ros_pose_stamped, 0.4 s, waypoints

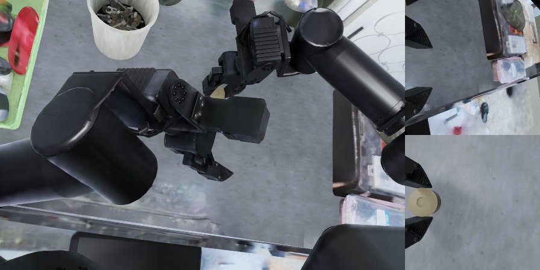R 475 -9 34, 1 0 -100, 20 -98 0, 43. L 268 15 222, -3 -71 -70, -99 14 -10, 59. Camera 109 226 780, 30 -26 -92, 11 -95 30
right_pose: {position: {x: 0.4751, y: -0.0092, z: 0.0341}, orientation: {x: 0.995, y: 0.102, z: 0.003, w: 0.000}}
right_gripper: {position: 0.0429}
left_pose: {position: {x: 0.2684, y: 0.0153, z: 0.2222}, orientation: {x: 0.592, y: -0.708, z: 0.286, w: 0.257}}
left_gripper: {position: 0.0592}

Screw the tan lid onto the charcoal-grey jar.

right_pose: {position: {x: 0.4738, y: -0.0083, z: 0.0324}, orientation: {x: 0.995, y: 0.103, z: -0.001, w: -0.002}}
right_gripper: {position: 0.0593}
left_pose: {position: {x: 0.2668, y: 0.0140, z: 0.2236}, orientation: {x: 0.591, y: -0.709, z: 0.285, w: 0.259}}
left_gripper: {position: 0.0596}
